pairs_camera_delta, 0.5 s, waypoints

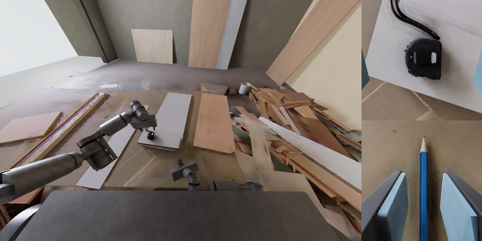R -5 316 694, -22 24 95, 92 -26 28, 24. L -244 63 756, -5 50 86, 98 -12 13, 82. Base. Camera 740, 1 -71 -71

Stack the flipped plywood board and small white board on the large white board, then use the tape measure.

R: position x=+1 y=+3 z=+4 grip=-1 | L: position x=+0 y=+0 z=+0 | base forward=+0 left=+0 turn_left=+0.0
